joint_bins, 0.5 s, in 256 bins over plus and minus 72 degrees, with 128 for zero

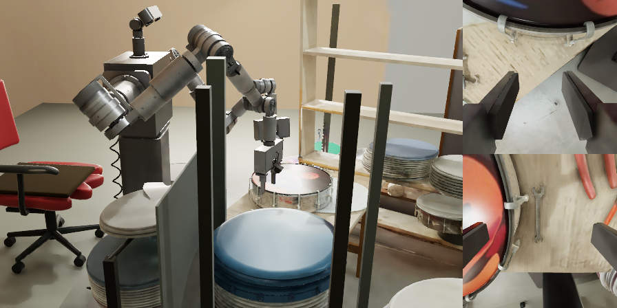R joints -139 -113 134 -84 -27 -49 -93, 479 -84 125, 0 0 -100, -39 -92 0, 80. L joints -123 -85 126 -108 -33 120 11, 486 266 114, 6 -15 -99, -88 -47 2, 32. Camera 525 -1774 861, -10 93 -34, 99 11 0

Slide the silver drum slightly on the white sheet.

128 128 128 128 128 128 128 255 128 128 130 129 128 125 133 102
